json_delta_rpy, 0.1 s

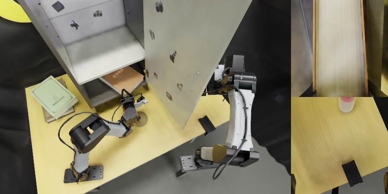R 272 -356 303, 45 0 -89, -3 -100 -2, 98. L 377 65 165, 97 25 3, 0 10 -100, 40. Camera -122 -19 971, 50 -3 -87, -10 -100 -2

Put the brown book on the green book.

{"left": {"grip": 0.30}}
